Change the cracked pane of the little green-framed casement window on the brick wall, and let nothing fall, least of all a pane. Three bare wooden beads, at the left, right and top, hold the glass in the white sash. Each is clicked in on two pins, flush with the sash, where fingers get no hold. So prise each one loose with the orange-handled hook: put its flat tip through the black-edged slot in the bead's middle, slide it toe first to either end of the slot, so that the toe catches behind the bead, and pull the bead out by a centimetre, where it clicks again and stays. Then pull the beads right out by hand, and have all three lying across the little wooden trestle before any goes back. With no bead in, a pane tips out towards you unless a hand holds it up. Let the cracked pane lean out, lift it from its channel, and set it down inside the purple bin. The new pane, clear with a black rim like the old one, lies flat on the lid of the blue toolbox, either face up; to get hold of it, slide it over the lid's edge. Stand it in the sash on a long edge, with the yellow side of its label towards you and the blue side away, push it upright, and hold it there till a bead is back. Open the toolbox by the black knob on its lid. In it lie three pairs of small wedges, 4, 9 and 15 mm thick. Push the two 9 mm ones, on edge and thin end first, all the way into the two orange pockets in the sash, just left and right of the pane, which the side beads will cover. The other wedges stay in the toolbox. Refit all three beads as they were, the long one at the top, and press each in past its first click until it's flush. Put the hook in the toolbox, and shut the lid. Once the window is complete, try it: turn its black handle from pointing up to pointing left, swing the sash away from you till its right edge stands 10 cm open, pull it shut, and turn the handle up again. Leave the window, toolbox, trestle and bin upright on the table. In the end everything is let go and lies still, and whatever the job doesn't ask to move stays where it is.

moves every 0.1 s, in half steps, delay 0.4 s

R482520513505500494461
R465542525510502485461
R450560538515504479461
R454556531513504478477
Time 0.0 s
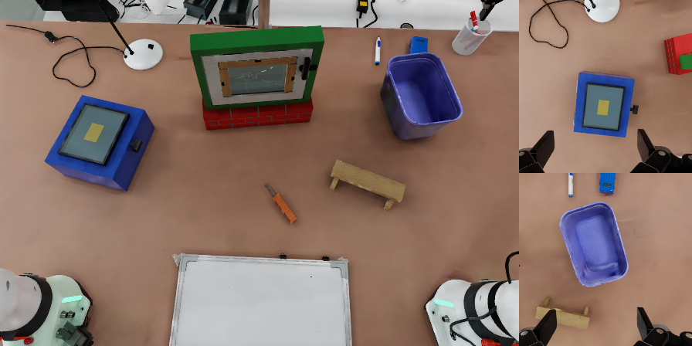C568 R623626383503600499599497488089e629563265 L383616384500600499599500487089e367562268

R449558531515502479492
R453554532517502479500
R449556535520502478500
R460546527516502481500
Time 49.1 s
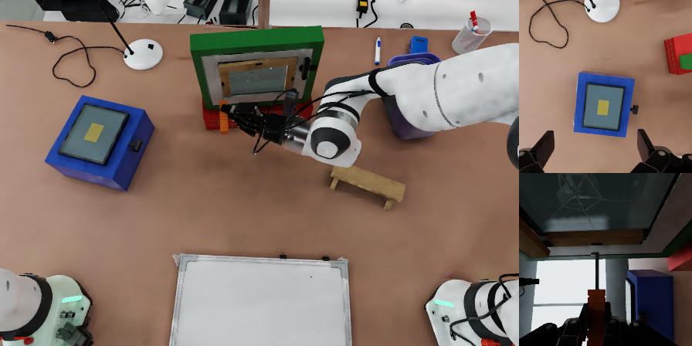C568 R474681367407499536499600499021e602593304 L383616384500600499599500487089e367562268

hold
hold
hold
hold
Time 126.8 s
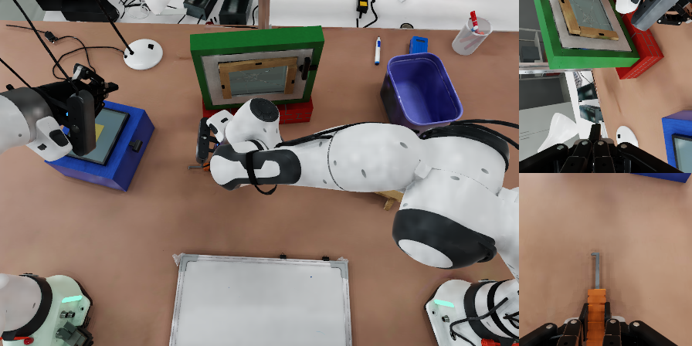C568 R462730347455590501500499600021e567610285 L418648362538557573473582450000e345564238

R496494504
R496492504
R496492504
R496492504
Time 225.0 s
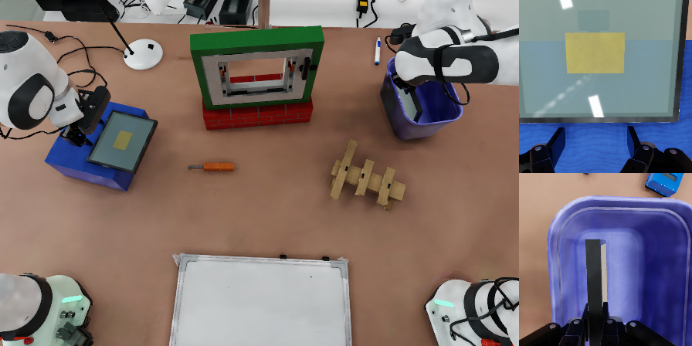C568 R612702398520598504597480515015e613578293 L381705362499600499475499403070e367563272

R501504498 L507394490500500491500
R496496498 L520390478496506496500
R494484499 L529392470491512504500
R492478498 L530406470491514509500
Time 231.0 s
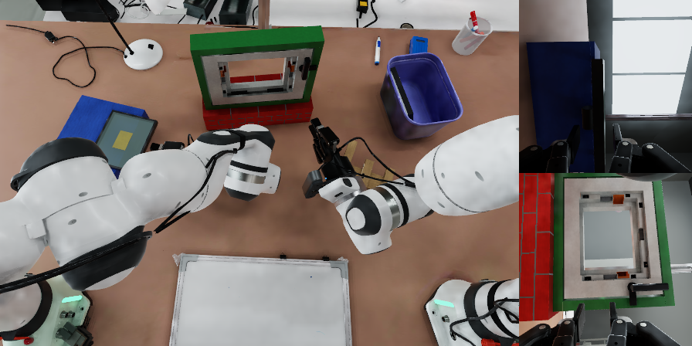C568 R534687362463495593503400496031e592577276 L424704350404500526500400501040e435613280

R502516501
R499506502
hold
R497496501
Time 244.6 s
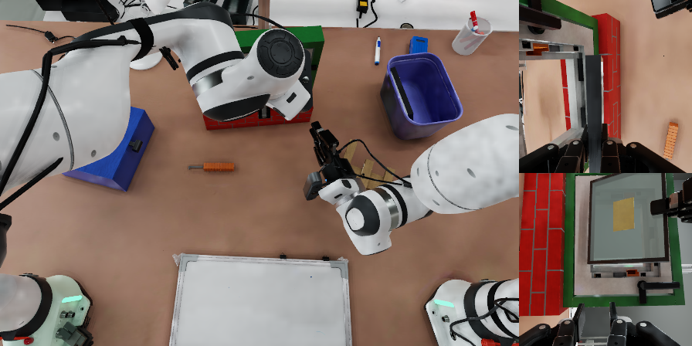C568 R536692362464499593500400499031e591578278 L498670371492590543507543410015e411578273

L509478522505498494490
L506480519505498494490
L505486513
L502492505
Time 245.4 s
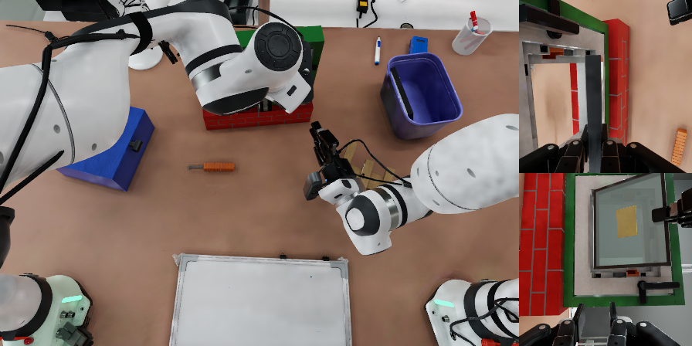C568 R536691362464499593500400499031e591578278 L499668375495589545509545411015e410578274

L496500498
L496500498
L496500498
L496500498
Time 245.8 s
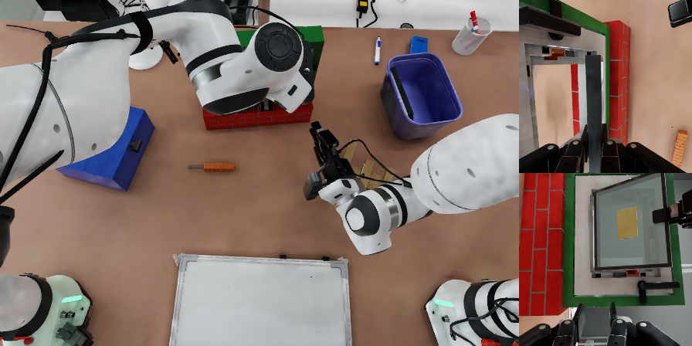C568 R536691362464499593500400499031e591578278 L499668374494589545509546411015e410578274

L496500498
L496500498
L496500498
L496500498
L496500498
L496500498
hold
hold
L498496499
L499496497
L499496497
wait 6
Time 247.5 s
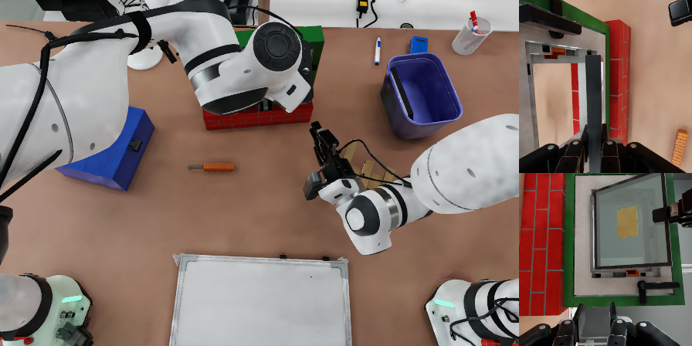C568 R536691362464499593500400499031e591578278 L499668374495589545509546411015e410578274

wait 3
L501502507497502501490
L503502513
L503502513
L503502517
L504502520
L505502522
L505502525
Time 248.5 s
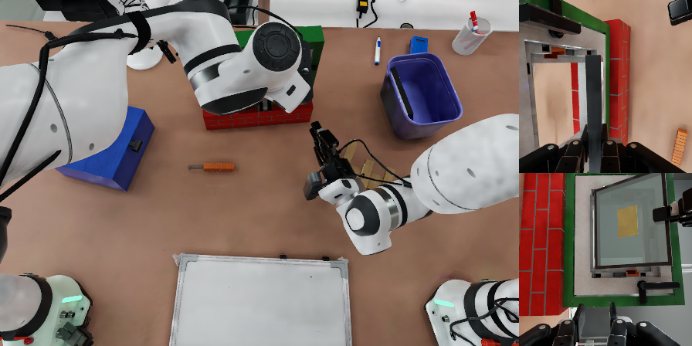C568 R536691362464499593500400499031e591578278 L499668374495589545509546411015e410578274

L507504521
L512504517
L513506513
L514506512
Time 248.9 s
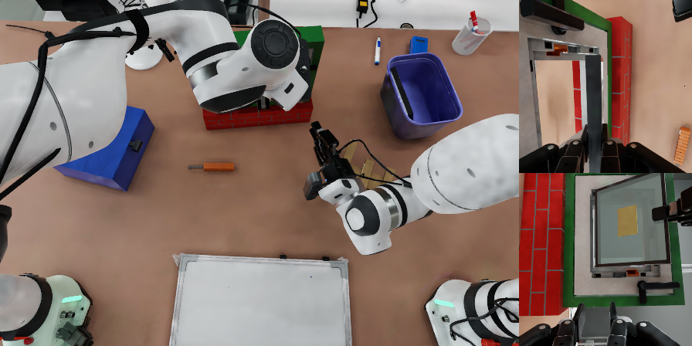C568 R536691362464499593500400499031e591578278 L498668376494589545509546412015e410578274

L514506512
L514506512
L515506510
L514508507
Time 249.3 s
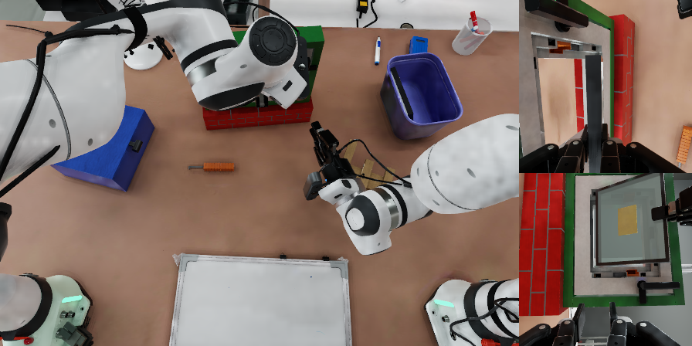C568 R536691362464499593500400499031e591578278 L497667377494589545509546412015e410578275

L513510504
L508508502
L505506498
L499500497
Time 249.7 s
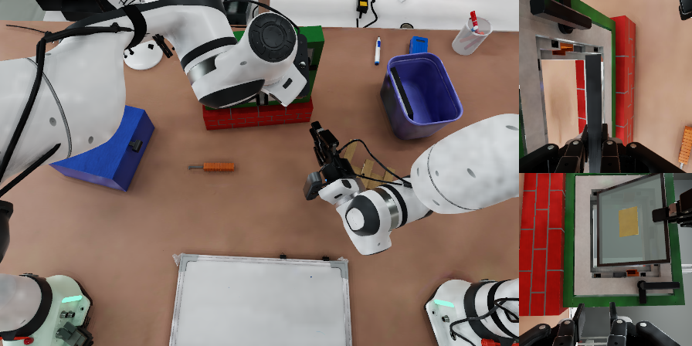C568 R536691362464499593500400499031e591578278 L498667378495589545508545411015e410579275

L497496496
L495494497
L495496497
L493498496
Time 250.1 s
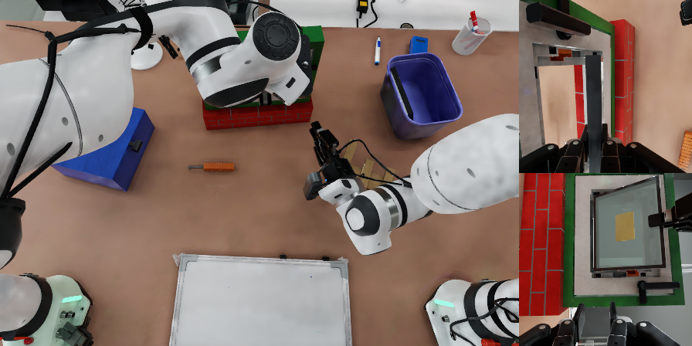C568 R536691362464499593500400499031e591578278 L500669378495589544508545411015e412580276

L493498496
L496498496
L496496496
L496496496
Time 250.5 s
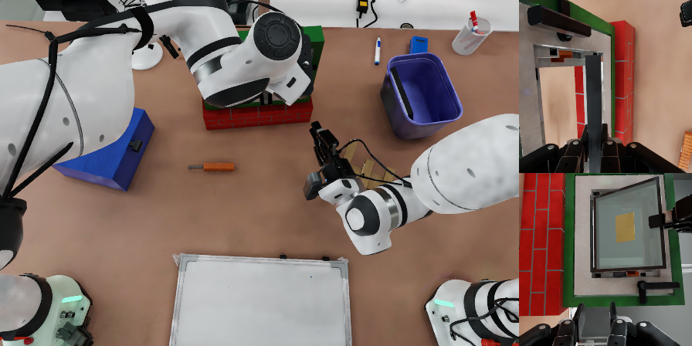C568 R535691362464499593500400499031e591578278 L500668379495589544508545411015e412580276

L497496496
L497496496
L497496496
L497498496
L497500496
L497502496
L497502496
L497502496
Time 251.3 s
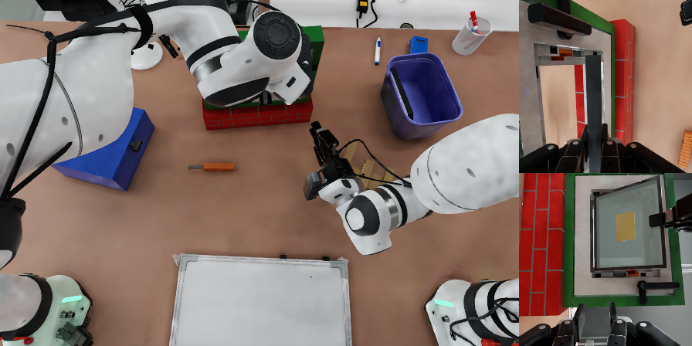C568 R535691362464499593500400499031e591578278 L499668378495589544508545411015e411580276

L496502503
L498502508
L497502514
L498500521
L497500523
L500500527
L502498528
L505498530
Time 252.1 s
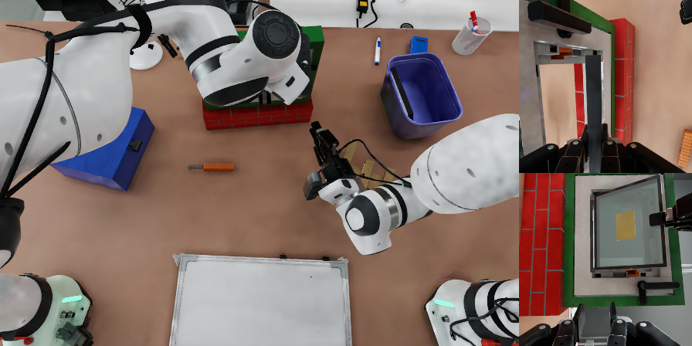C568 R535691362464499593500400499031e591578278 L499668379495590544508544411015e411580276

L505500527
L506500523
L507502521
L507502521
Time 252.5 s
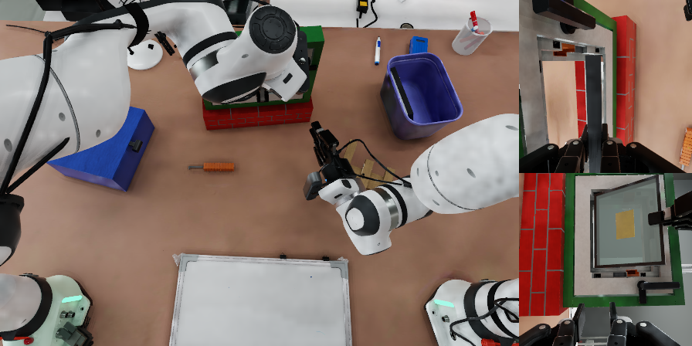C568 R535691362464499593500400499031e591578278 L498668380495590543508544410015e411580277

L507502521
L508504520
L510506516
L510508512
L511508505
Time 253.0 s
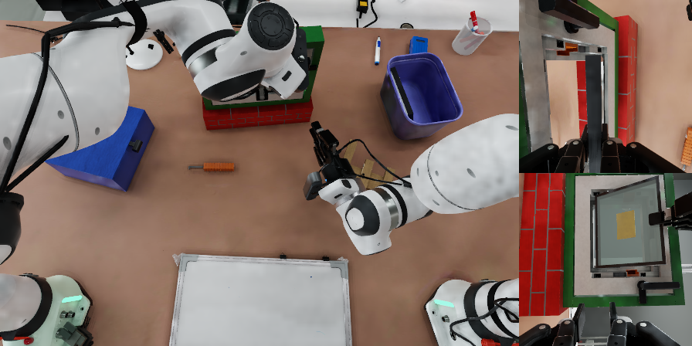C568 R535691362464499593500400499031e591578278 L497667381495590543508544410015e411580277

L508504502
L504500502
L502496501
L500494500
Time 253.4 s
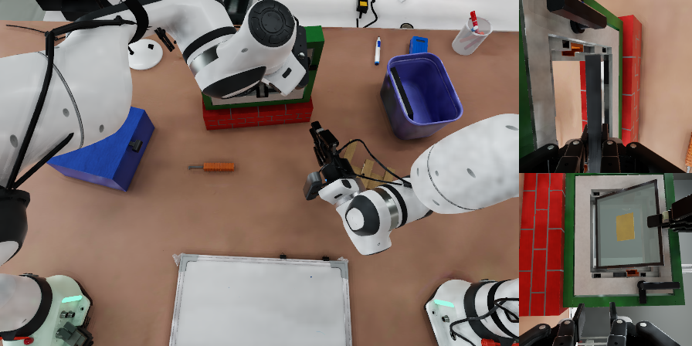C568 R535691362464499593500400499031e591578278 L498668383495590544508544411015e412581278

L498494499
L498496499
L498498499
L496498498
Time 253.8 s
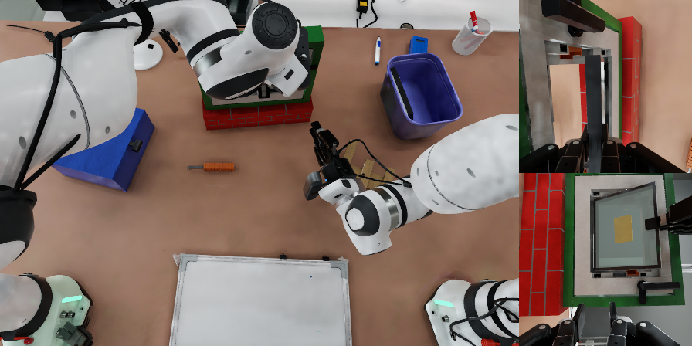C568 R535691362464499593500400499031e591578278 L499668383495590544508544411015e413582278

L496498498
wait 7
L497506496
L497514496
L497516496
L498522495
L496526494
L498524495
L498526495
L500526496
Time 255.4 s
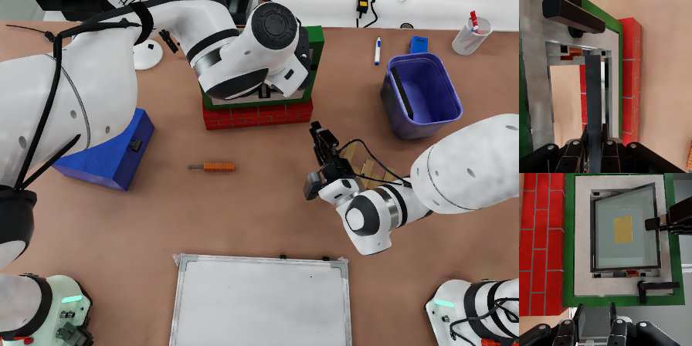C568 R535691362464499593501400499031e591578278 L499669383495590544508544411015e413582278

L499522497
L501520498
L501516498
L503514499
